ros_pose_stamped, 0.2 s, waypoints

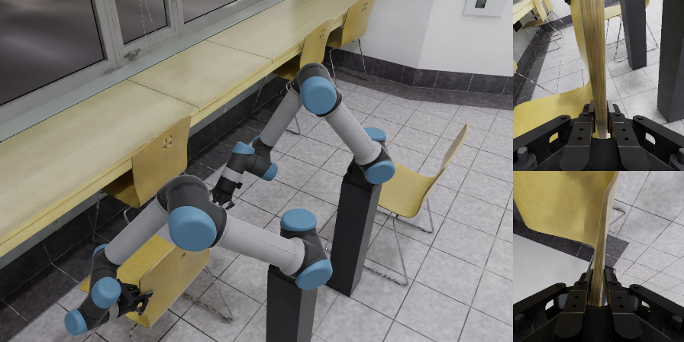R 384 287 39, 8 68 -73, -94 -20 -28, 12. L 380 660 -35, -2 -88 -47, -95 17 -27, 11. Camera -466 1230 1249, 44 -65 -62, -83 -56 0
right_pose: {position: {x: 0.3836, y: 0.2874, z: 0.0392}, orientation: {x: -0.752, y: 0.549, z: 0.181, w: 0.319}}
right_gripper: {position: 0.0122}
left_pose: {position: {x: 0.3802, y: 0.6604, z: -0.0354}, orientation: {x: 0.496, y: -0.701, z: 0.412, w: 0.306}}
left_gripper: {position: 0.0114}

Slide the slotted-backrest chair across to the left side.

right_pose: {position: {x: 0.3839, y: 0.2654, z: 0.0451}, orientation: {x: -0.756, y: 0.540, z: 0.182, w: 0.323}}
right_gripper: {position: 0.0000}
left_pose: {position: {x: 0.3780, y: 0.6367, z: -0.0334}, orientation: {x: 0.498, y: -0.699, z: 0.415, w: 0.301}}
left_gripper: {position: 0.0005}
